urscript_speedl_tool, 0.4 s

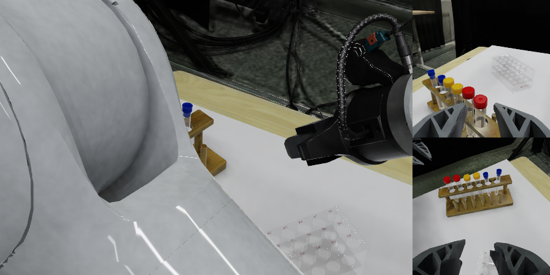R 108 474 491, -48 69 54, 82 14 55, 30. L -210 575 627, 97 26 0, 0 1 -100, 24. Camera 752, 0 69 73, 100 0 0

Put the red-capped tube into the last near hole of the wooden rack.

speedl(in_tool([0.000, 0.000, 0.000, 0.00, 0.00, 0.00]), a=5) # right
rq_move(158) # right
speedl(in_tool([0.005, 0.003, -0.004, 0.00, 0.00, 0.00]), a=5) # left
rq_move(181) # left
